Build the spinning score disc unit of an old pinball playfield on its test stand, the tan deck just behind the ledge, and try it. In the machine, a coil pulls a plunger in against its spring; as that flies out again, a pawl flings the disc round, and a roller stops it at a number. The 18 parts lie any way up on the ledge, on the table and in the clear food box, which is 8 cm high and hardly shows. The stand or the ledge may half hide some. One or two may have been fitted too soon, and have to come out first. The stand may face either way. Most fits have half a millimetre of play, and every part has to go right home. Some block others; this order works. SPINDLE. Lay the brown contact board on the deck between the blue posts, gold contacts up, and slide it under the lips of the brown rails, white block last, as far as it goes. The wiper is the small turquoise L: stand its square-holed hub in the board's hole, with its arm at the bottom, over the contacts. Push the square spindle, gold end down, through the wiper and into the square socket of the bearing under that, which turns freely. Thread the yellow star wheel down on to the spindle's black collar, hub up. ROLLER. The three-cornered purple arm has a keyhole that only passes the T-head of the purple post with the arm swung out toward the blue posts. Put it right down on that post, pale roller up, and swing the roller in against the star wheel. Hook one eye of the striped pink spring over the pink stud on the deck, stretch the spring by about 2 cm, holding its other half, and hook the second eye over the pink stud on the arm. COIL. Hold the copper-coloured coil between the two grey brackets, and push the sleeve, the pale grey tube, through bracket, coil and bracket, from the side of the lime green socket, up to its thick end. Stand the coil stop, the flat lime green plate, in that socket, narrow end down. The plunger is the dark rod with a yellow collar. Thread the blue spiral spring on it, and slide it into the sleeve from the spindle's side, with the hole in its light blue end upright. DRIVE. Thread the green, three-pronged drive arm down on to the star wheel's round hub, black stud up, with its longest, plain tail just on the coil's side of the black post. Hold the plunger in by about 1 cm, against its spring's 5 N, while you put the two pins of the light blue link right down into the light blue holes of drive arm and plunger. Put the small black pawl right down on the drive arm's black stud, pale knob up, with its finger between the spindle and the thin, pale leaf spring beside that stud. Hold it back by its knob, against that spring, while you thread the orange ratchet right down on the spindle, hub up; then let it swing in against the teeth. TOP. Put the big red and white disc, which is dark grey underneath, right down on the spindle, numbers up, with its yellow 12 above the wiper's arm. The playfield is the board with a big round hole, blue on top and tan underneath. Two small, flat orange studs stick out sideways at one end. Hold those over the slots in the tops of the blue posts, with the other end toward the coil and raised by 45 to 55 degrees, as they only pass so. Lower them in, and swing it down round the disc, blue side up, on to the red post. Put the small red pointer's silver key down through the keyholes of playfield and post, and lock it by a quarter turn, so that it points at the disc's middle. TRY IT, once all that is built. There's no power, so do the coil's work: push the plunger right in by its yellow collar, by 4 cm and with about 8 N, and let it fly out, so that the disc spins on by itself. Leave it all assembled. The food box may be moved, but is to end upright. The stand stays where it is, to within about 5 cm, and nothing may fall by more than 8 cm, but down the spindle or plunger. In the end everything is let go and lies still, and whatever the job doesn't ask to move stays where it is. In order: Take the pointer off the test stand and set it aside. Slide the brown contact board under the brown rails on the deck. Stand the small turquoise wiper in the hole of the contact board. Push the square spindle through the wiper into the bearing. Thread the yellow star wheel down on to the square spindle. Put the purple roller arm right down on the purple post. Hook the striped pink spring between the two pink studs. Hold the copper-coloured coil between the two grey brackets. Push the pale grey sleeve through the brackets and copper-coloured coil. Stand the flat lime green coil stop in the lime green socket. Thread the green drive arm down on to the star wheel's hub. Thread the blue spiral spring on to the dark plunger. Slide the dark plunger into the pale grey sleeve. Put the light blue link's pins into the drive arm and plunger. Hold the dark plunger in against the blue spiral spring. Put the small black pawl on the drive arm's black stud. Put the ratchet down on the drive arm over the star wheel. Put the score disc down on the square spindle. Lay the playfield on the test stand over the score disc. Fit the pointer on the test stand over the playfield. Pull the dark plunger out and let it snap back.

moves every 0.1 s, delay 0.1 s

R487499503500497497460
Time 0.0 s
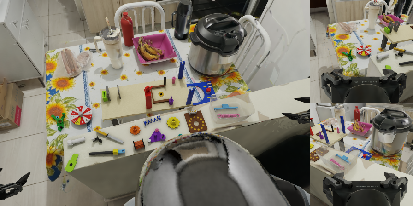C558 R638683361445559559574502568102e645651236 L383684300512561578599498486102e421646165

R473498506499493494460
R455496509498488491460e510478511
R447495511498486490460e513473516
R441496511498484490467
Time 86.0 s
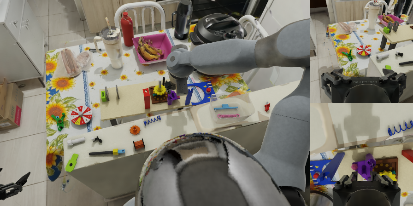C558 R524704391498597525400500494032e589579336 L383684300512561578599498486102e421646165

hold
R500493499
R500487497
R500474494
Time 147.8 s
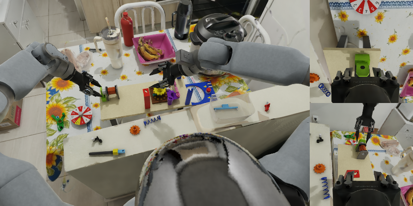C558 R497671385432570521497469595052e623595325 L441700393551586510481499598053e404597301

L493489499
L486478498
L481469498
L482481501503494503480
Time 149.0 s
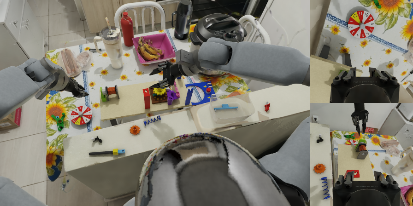C558 R497671385432570521497469595052e623595325 L422702393518590541434480573034e396587283

L485520494504476501500
L485522494504476500500
L487522494504477500500
L486523494504476499500e497513506
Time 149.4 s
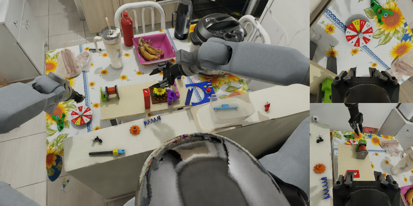C558 R497671385432570521497469595052e623595325 L412710392496586551412473539034e392592282

L486523495505476498500e499514509
L485522496505477498500
L485523496505477497500
L483522498505476497500
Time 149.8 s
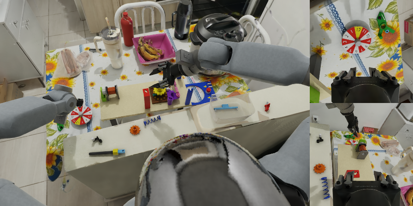C558 R497671385432570521497469595052e623595325 L405718391480582554403474503034e391598285

L482523497505476496500
L482521499506476496500
L481522499505476496500
L481523500505476496500
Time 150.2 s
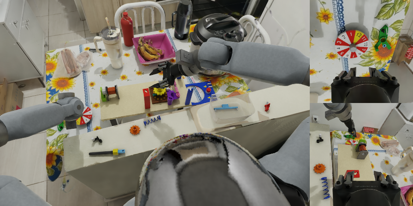C558 R497671385432570521497469595052e623595325 L397726389467579551406480471034e391606289

L479522501505475496500
L478523500505475496500
L477523501505475497500
L479521500502479497500
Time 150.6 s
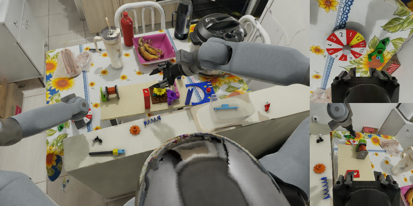C558 R497671385432570521497469595052e623595325 L387736388453578541425489435034e393616296

L483517501500483497500
L487510502500488498500
L492507502499492499500
L496504501499496499500
